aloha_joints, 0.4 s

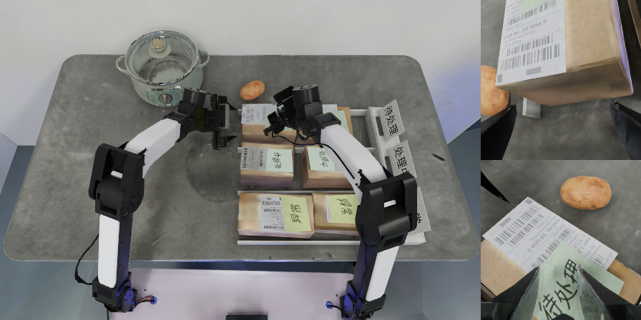R joints 19 115 91 -20 -13 -14, 513 -92 126, 56 43 -71, 60 -80 0, 31. L joints -19 130 96 -13 30 70, 520 32 67, 37 -68 -63, -87 -2 -49, 81. Camera -15 0 902, 44 1 -90, 3 -100 0
[-0.332, 2.270, 1.679, -0.226, 0.524, 1.223, 0.92, 0.336, 2.008, 1.582, -0.351, -0.220, -0.239, 0.36]

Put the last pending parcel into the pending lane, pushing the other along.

[-0.216, 1.985, 1.605, -0.500, 0.606, 1.338, 0.99, 0.332, 1.847, 1.503, -0.427, -0.223, -0.242, 0.99]
